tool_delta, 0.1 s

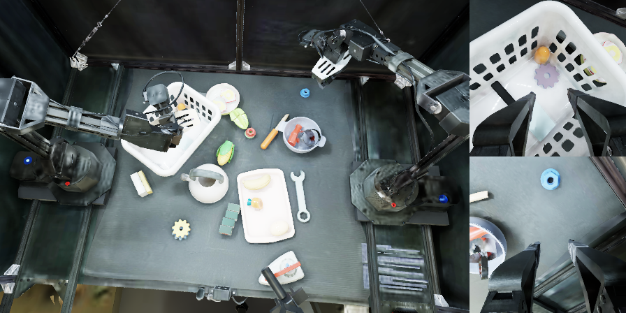R 290 812 548, 0 100 1, 73 -1 68, 31. L -163 814 420, -2 73 68, 94 -21 26, 35. Camera 942, 0 94 34, 100 0 0

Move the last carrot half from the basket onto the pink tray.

R500500500500500500501 L499491532504506496499
